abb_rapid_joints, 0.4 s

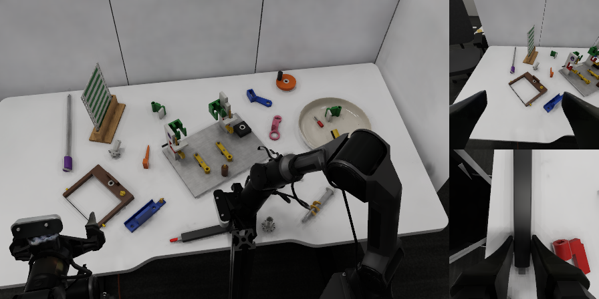R joints 49 108 -47 37 24 -85, 184 -30 16, -6 34 -94, 99 15 0, 23. L joints 4 -1 -28 -1 60 1, 111 310 248, 88 5 -46, 5 -100 1, 100. Camera -291 43 1039, 57 -6 -82, -10 -99 0
T_ROB_R: MoveAbsJ [49.0,107.9,-46.8,36.7,24.2,-84.9], vmax, fine, tool0;
T_ROB_R: g_MoveTo 22.9;
T_ROB_L: MoveAbsJ [4.2,-1.5,-27.6,-1.2,60.0,0.8], vmax, fine, tool0;
T_ROB_L: g_MoveTo 100.0;

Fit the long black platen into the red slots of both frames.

T_ROB_R: MoveAbsJ [49.6,101.7,-49.2,24.2,26.4,-74.7], vmax, fine, tool0;
T_ROB_R: g_MoveTo 0.0;
T_ROB_L: MoveAbsJ [0.7,10.8,-31.9,-4.8,59.8,6.0], vmax, fine, tool0;
T_ROB_L: g_MoveTo 96.0;
